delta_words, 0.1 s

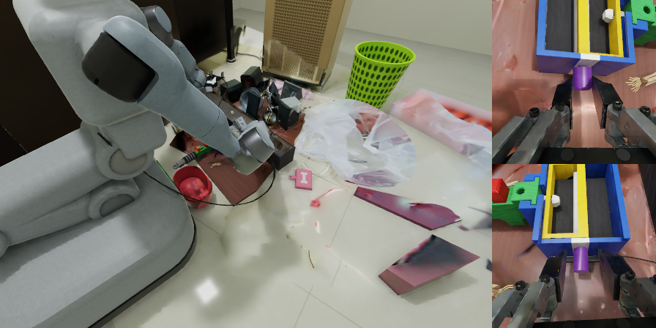R -93 852 910, -46 74 49, 72 -1 69, 35. L -192 854 1019, 24 80 -55, -72 -23 -65, 19. Camera 893, 0 74 68, 100 0 0

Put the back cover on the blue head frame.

R right 3 near 1 tipaway 0 open 1 L left 3 away 2 tipaway 0 close 19
